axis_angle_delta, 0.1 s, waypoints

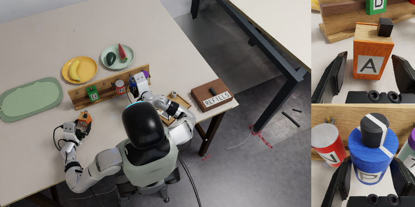R 386 -85 120, 92 13 -38, 13 -99 -1, 48. L 324 205 43, 81 -56 -17, -57 -82 1, 59. Camera -331 101 1104, 49 -21 -84, -38 -93 1

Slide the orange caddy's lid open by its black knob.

right position: 1.9 -0.1 0.2; rotation: 0.20 0.62 0.76 2.1; gripper: 0.4
left position: 1.2 -0.7 -0.6; rotation: 0.39 0.48 0.79 0.7; gripper: 6.0
